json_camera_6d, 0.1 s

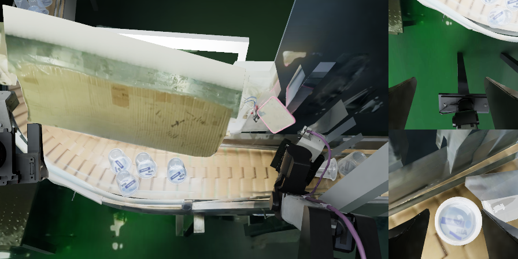R 301 89 833, 46 -43 77, 86 44 -27, 65. L -334 83 534, -5 7 100, 100 -5 5, 87. Camera 811, 0 -52 -86
{"right": {"position": [0.301, 0.089, 0.833], "rotation": [0.220, -0.791, -0.571, 0.858, 0.435, -0.272], "gripper": 0.065}, "left": {"position": [-0.334, 0.083, 0.534], "rotation": [-0.057, -0.996, 0.066, 0.997, -0.053, 0.054], "gripper": 0.087}}

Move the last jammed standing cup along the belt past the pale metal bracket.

{"right": {"position": [0.304, 0.089, 0.834], "rotation": [0.222, -0.785, -0.578, 0.854, 0.443, -0.272], "gripper": 0.037}, "left": {"position": [-0.334, 0.082, 0.534], "rotation": [-0.056, -0.996, 0.065, 0.997, -0.053, 0.054], "gripper": 0.087}}
